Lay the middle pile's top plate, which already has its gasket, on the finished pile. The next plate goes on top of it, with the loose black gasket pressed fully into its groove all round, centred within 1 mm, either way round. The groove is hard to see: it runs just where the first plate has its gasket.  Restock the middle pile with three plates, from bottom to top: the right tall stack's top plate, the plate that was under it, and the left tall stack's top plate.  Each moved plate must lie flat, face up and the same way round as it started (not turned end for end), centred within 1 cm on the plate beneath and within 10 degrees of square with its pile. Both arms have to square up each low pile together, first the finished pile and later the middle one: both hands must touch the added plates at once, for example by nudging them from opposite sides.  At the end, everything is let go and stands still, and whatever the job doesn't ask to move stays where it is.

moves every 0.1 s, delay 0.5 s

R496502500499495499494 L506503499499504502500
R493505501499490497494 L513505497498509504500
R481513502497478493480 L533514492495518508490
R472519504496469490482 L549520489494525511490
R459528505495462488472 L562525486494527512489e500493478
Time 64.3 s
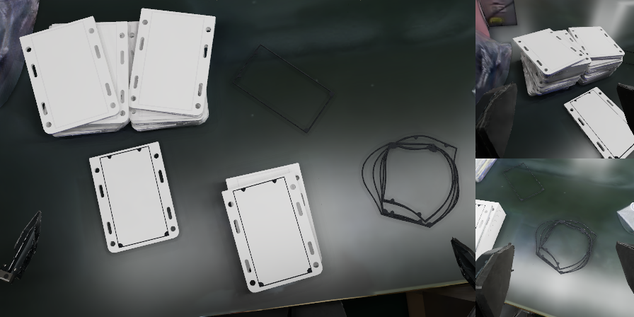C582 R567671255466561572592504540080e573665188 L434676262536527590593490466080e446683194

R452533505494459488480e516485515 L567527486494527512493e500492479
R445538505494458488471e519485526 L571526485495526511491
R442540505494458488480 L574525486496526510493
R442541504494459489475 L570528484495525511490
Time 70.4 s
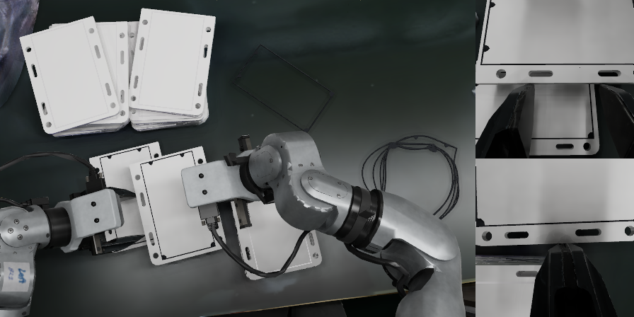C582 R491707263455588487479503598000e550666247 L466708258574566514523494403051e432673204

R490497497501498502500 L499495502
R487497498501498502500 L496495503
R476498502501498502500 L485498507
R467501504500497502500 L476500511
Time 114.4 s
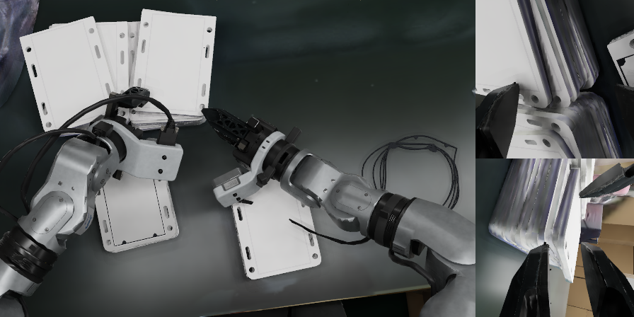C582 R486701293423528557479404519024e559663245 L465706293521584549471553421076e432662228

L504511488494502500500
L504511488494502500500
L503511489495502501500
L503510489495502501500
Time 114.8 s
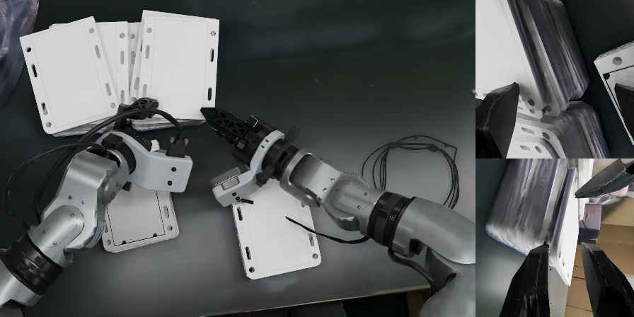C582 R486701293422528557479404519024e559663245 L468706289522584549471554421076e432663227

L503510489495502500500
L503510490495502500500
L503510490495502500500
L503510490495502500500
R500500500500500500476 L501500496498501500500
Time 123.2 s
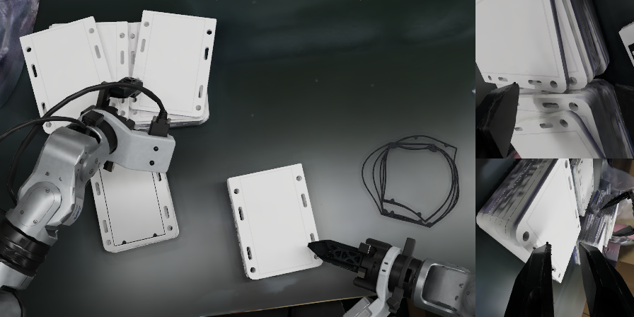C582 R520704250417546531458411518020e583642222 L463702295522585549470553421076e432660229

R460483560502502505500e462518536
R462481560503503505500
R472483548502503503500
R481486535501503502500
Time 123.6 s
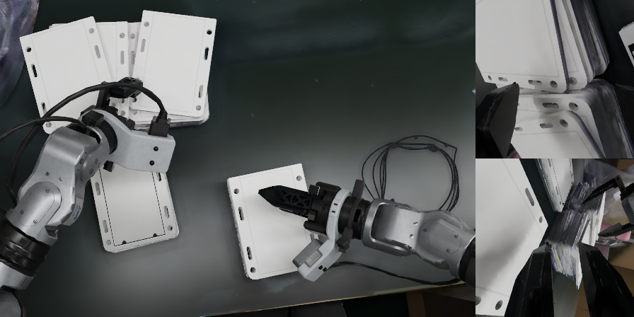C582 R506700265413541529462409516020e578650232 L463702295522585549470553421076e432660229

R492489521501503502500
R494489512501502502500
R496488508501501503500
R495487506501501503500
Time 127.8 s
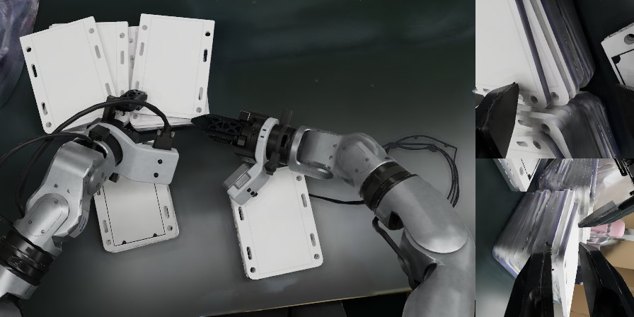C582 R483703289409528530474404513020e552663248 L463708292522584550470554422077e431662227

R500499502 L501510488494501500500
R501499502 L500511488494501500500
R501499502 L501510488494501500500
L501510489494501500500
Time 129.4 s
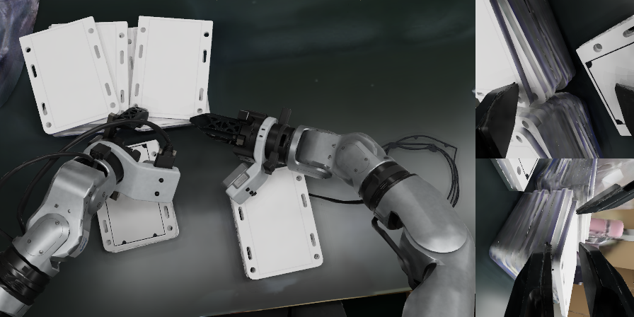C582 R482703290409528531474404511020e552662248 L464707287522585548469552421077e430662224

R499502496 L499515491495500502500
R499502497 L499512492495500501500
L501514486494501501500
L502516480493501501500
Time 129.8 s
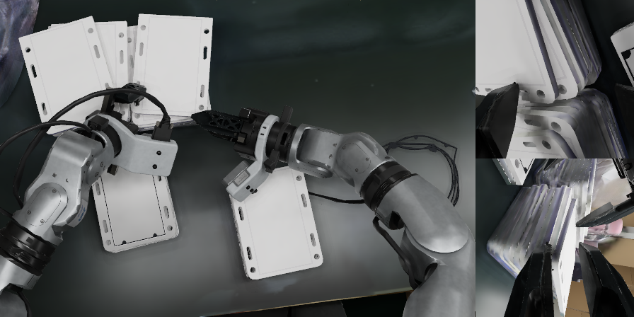C582 R483703291410528532474404511020e552662248 L463707295522585548469552421076e432662229

L503516474492501501500
L503517469491502501500
L504516469491502501500
L504515470492502500500
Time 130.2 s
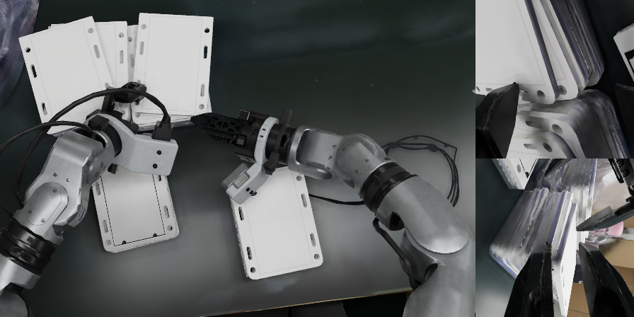C582 R482703290409528531474404512020e552663248 L463707295522584549469554421076e432662229

L503514472492502500500
L502514473491502501500
L502514477491501501500
L502514481492501501500
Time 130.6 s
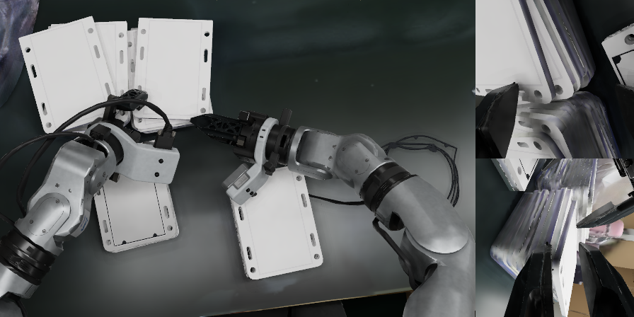C582 R482703289409528531474404512020e552663248 L463708292522584550469554422077e431663227

L502514483492501501500
L501514484492502501500
L501514485492502501500
L501514485492502501500
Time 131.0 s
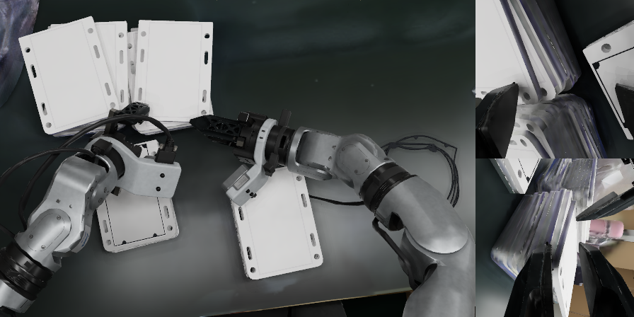C582 R482703289409528530475404512020e552663248 L464708288522584549469554421077e430663224

L501515484492502501500
L501516484492502501500
L501515484492502501500
L501514485492502501500
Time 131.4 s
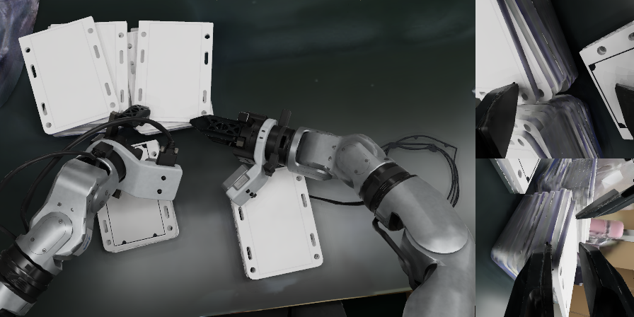C582 R482703289409528530475404512020e552663248 L464708287522585549470553421077e430663224

L500501494498501500500
L499488503503499499500
R508499497 L496482505
R515499493 L494475510
R514494487499503501500 L490469505
R507488483499505502500 L487467496
R505484503499514503500 L489472490
R507483526500521503500 L495477491502501498500
R505495546499522503500 L499484497502501498500
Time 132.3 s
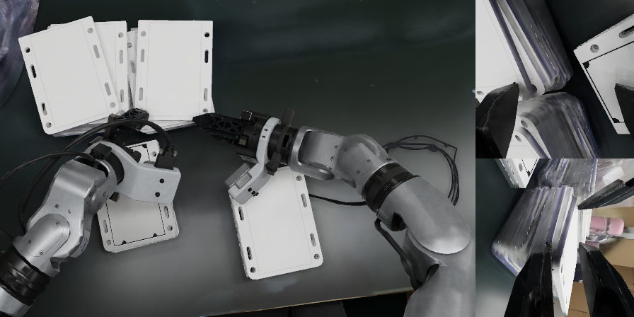C582 R485703290410529533474404512020e554663248 L463706286521586547469551420076e429661223

R500506554499519502500 L501489501503501498500
R498512544498513501500 L502493503503500498500
R504511533499509500500 L501494504503500498500
R504507514499504501500 L501493505
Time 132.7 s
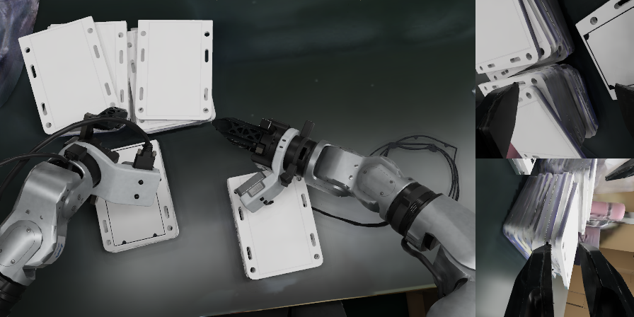C582 R490701291415529544475404515020e560663244 L458698284520586547469551420076e426656221

R500503503 L500494504
R497500497 L499495503
R496500496 L499497503
R496500496498498501500
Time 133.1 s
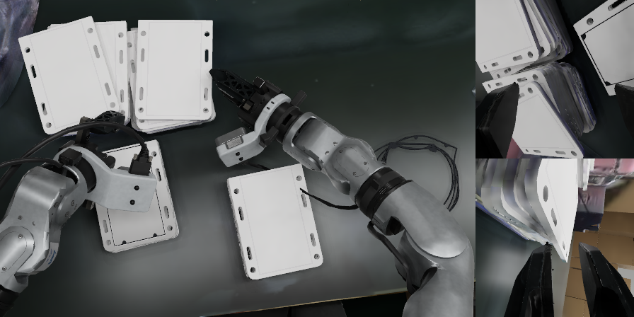C582 R489702308427528562479404519020e552664247 L458697282521586547469551420076e425654219

R495500495498498502500
R496500496
R498500498
hold
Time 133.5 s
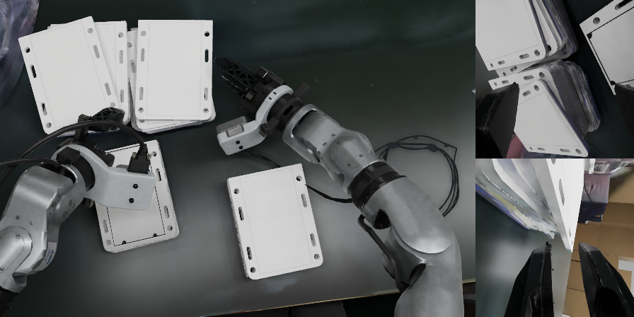C582 R491703312430528565480404519020e548665248 L458695283522585549470553421076e425654219

hold
hold
hold
R499502500
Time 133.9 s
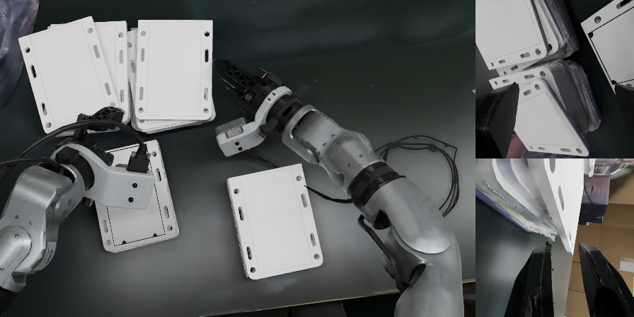C582 R490703311428528564480404520020e548665248 L458695284522584549470554421076e425654219

R499503500
R497502503
R496502506
R493500509
R493501512
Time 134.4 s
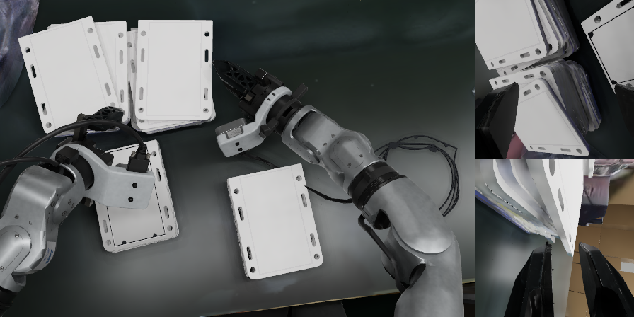C582 R490703311428528564481404521020e548665248 L458695284522584549470554421076e425654219

R495502511
R499503510
R503503506
R505504503
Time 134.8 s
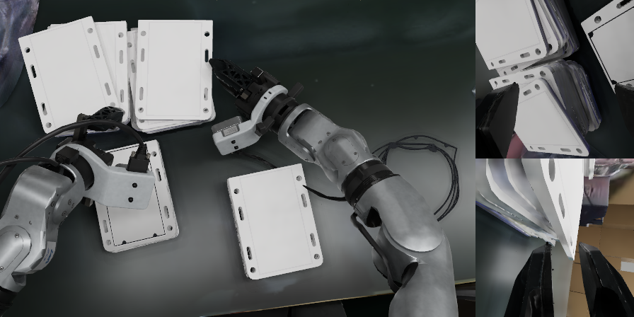C582 R488704312428527564482404521020e545665249 L458695284522584549470554421076e425654219

R503503501
R501502500501498497500
R499501500501498497500
R499501500501498497500
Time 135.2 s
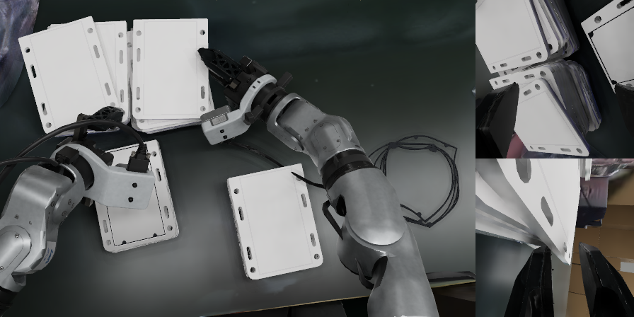C582 R485703315428527564483404521020e535663251 L458695284522584549470554421076e425654219

hold
hold
hold
hold
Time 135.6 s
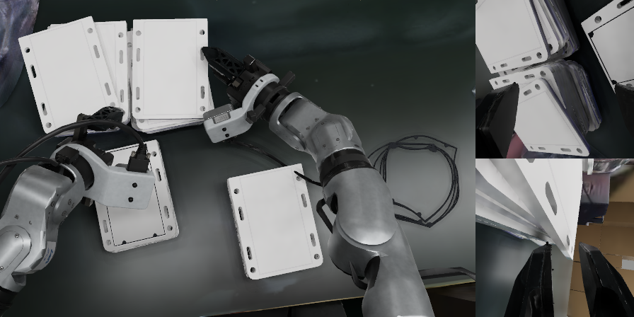C582 R486704316429527565482404521020e533663251 L458695284522584549470554421076e425654219

hold
R499500500
R498499500
R499499500500500500480
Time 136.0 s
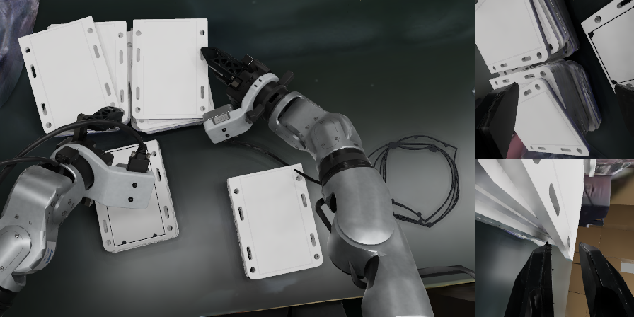C582 R486704316429528564480404521020e533662251 L458695284522584549470554421076e425654219

R500499500500500500480
R500500500500500500492
R501504499498501499494
R502504499498501499494
R501504499499501499494
R502499499
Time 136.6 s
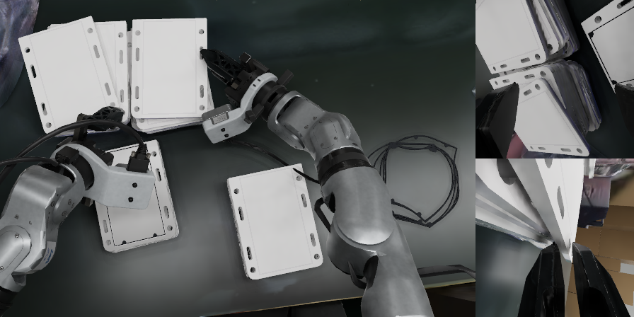C582 R485704316428528564480404520010e532662251 L458695284522584549470554421076e425654219

R503495499500501501494
R503490497502500504494e527504497
R501485496505500507495e522503496
R502483498506500507495
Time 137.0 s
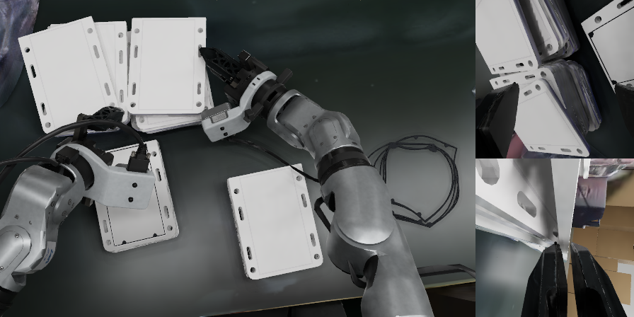C582 R485702316428527564481404519007e533662251 L458695284522584549470554421076e425654219

R502481499507500508495
R500483501505500507495
R499487502503500505495
R500490503502500504495
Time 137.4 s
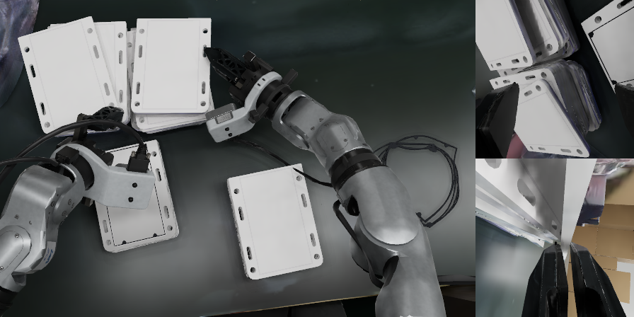C582 R487702315428526564481403518007e540663251 L458695284522584549470554421076e425654219

R500491503502501504495
R501491504502501503495
R499490504503501503495
R499492503502500503495
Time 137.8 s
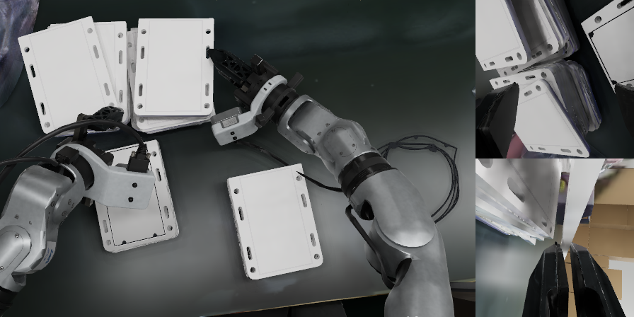C582 R488699315427521565485402514006e543663250 L458695284522584549470554421076e425654219

R500494503
R500497501
hold
hold
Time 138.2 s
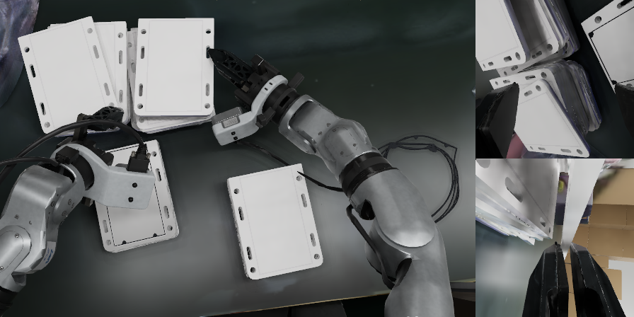C582 R488699315426520565487402514006e543663250 L458695284522584549470554421076e425654219

R502501501
R502502501
R502502501
hold
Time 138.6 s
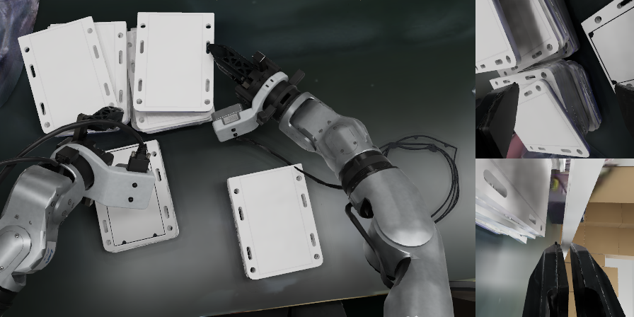C582 R488697316426517566489401513006e543663250 L458695284522584549470554421076e425654219

R498499499
R498499499
hold
hold
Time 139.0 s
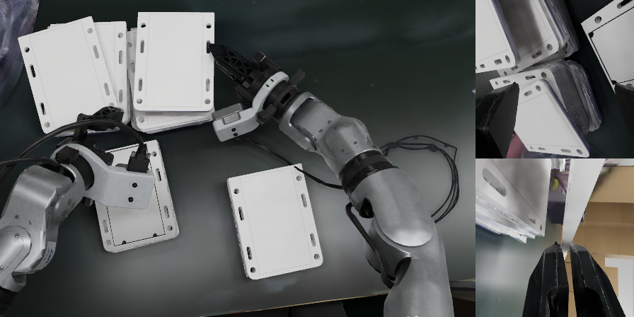C582 R488697316426517566489401513006e543663250 L458695284522584549470554421076e425654219

hold
hold
R505498496
R509497492501499498495
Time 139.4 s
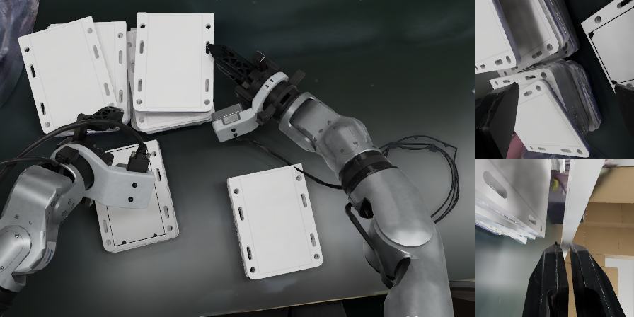C582 R488697315426517565489401513006e543663250 L458695284522584549470554421076e425654219

R516494479502497498495
R522491470503496497495
R521490457503494497495
R517489451504492498495
R518491449504493498495
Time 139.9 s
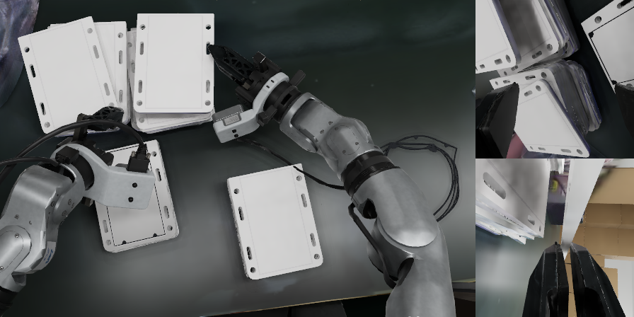C582 R489696315426517565488401512006e546663250 L458695284522584549470554421076e425654219

R517492449505493499495
R518496450505494499495
R518499450505493498495
R520505451505494497495
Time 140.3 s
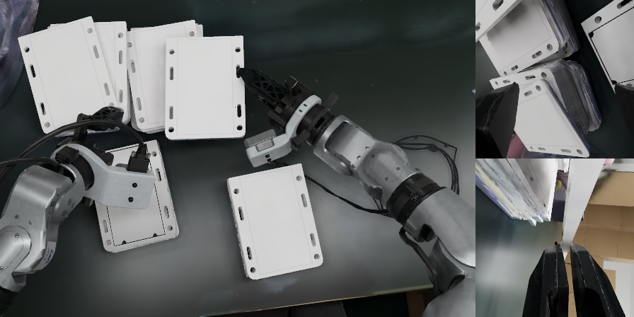C582 R499695304425519563484402511006e562661243 L458695284522584549470554421076e425654219

R519510450505493497495e515493469
R519518455505494497495e510499473
R517522460505493497495
R512518473505494497495
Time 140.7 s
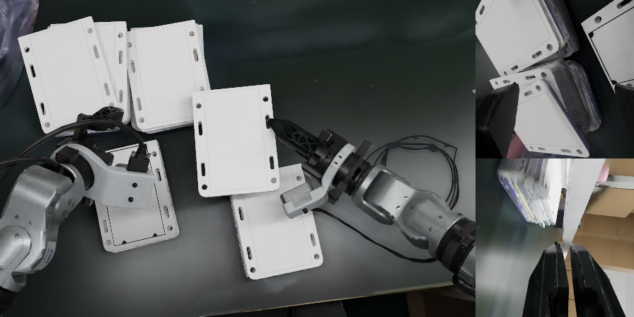C582 R509695287422520559481402507006e575657233 L458695284522584549470554421076e425654219

R511519480503496496495
R507513487501498497496
R504509492
R502506494
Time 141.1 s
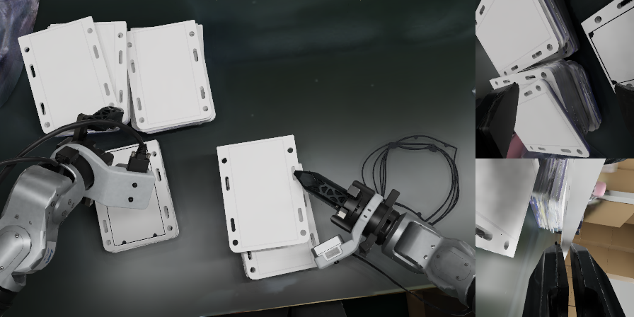C582 R517699271419519555479402502006e580655223 L458695284522584549470554421076e425654219

R501506494
R501505494
R501505494
R501504495
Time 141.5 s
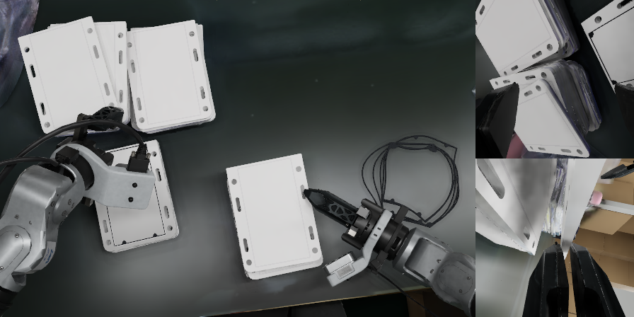C582 R520703267417518553477403496006e581656221 L458695284522584549470554421076e425654219

R501502497
R501501498
hold
hold
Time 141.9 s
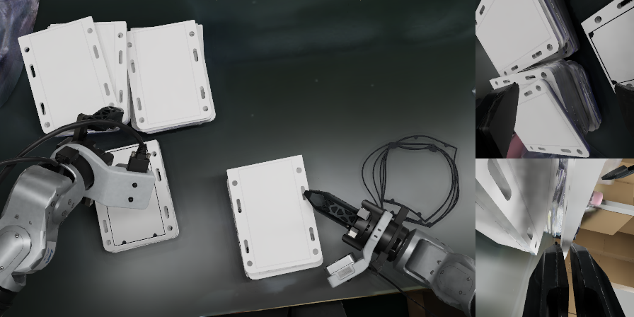C582 R520703266417518553476403496006e581656221 L458695284522584549470554421076e425654219

hold
hold
R500502499500499500496 L498498500504500498493
R499504498500498500496 L495497500509499496493
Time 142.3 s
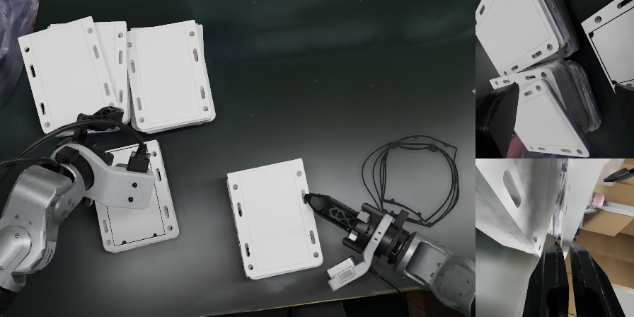C582 R520704265417519552476403497006e581656221 L458695284522584549470554421076e425654219

R499505498 L483493498520499491480
R499504499 L474487498530500487483
R497498500498499497522 L465480499537500484473
R495493500496500495523 L463471504542500481480
R494495500492500490516 L463470508540500482479
R496498503491501487500 L464474509536500485488
R497501504490501486500 L475486506521500492494
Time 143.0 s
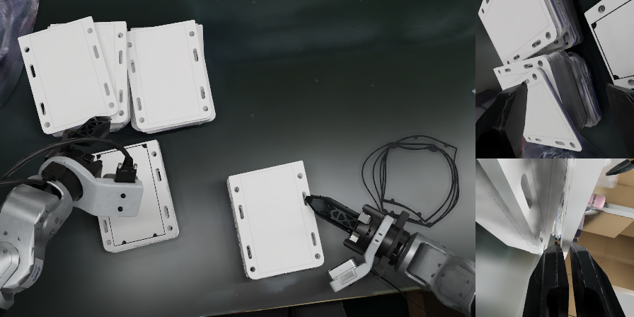C582 R521705265417519552475403496006e581656221 L455696283524578558474562426062e423653214

R499502503490501486500 L484498503507500498500
R503501503493500491500 L494503500
R507500503496500497500 L497504499
R510500503 L499505497
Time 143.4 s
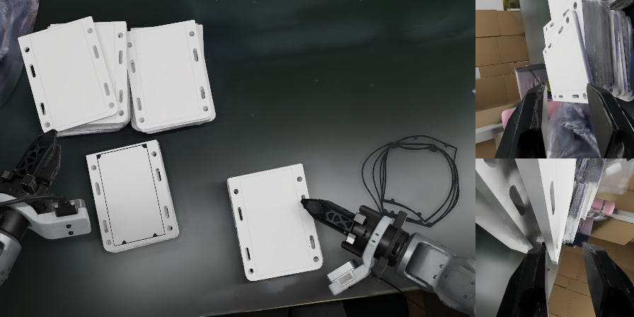C582 R520705264417528549468405500026e582653221 L441689283533539586490592462031e421647202

R514499505 L499505497
R514494506 L499505498
R514490506 L499505498
R509492505 L499504498
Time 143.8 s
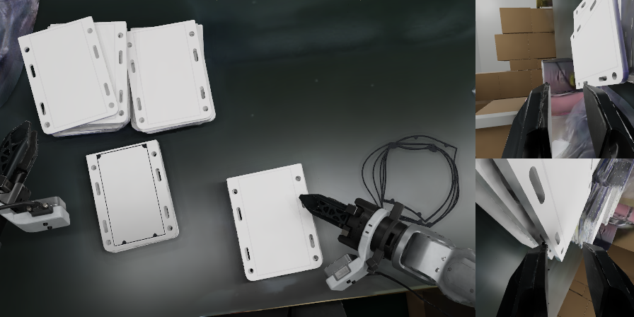C582 R521706264424547545452413509026e583648222 L435684286535519592496598482025e422652202

R504496504 L499502498
R501498504
R501498504
R501498504
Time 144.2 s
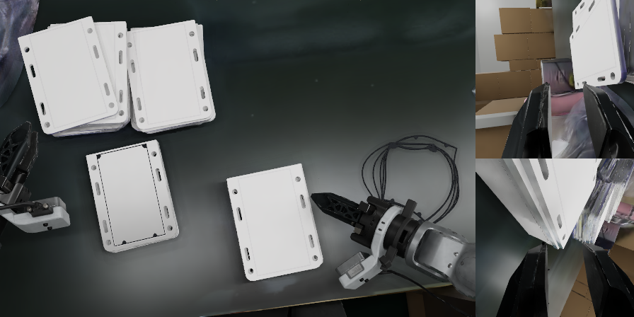C582 R525705265424547544452413510026e583646222 L435685286535519592496598481025e422652202

R501498504
R501499503
hold
hold
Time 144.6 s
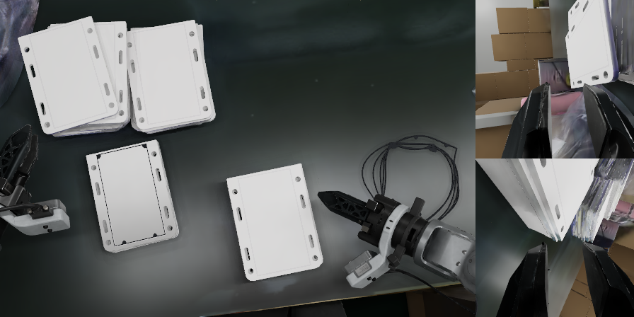C582 R527704265424547544452413510026e583644222 L435686285535520592496598480025e422652202

hold
hold
L500511499502501499500
L500521497504501498500
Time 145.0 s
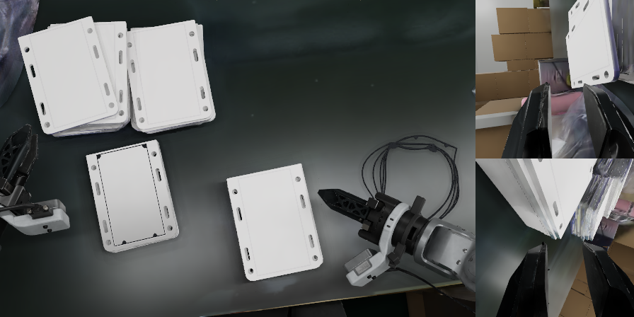C582 R527704266424547545452413510026e583644222 L435686285535520592495598480025e422652202

L500530497505501499500
L500533496504502500500
L500524497
L501515497
L502507498
L504504500
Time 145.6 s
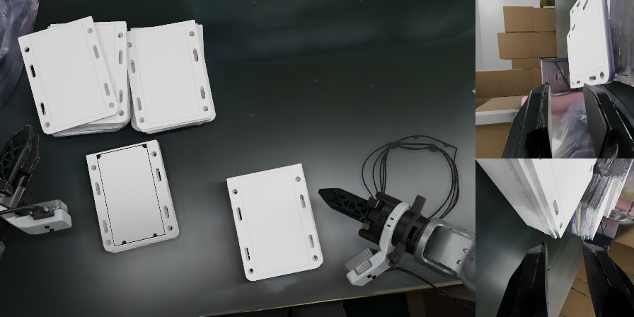C582 R527704266424547545452413510026e583644222 L434689286535515593498599485025e423656203

L505502503
L506502505
L506503508
L507504510
